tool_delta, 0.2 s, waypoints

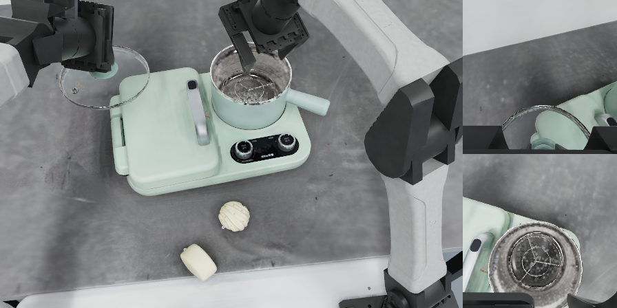R 67 568 545, -21 90 38, 87 -1 49, 73. L -214 545 525, 14 63 76, 98 1 -18, 27. Camera 760, 1 85 53, 100 -1 0

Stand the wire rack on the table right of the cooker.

R490498507500495499500 L513478480501509499473
